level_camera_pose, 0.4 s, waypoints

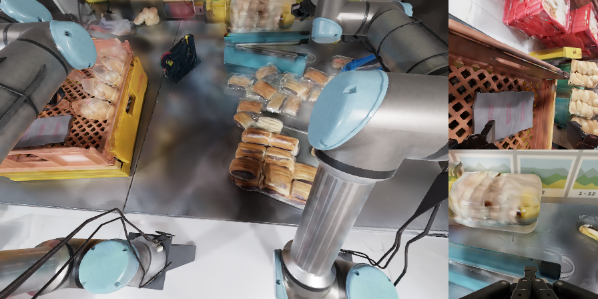R 281 469 797, 2 77 64, 100 0 -3, 0. L -622 426 375, -70 70 -15, -69 -72 -13, 87. Camera 757, -5 90 44, 100 5 0
R570617449502577564600500497000 L345607344430570485431428487087

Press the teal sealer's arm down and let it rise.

R575632461505581558599501490000 L345606344430570485432428487088
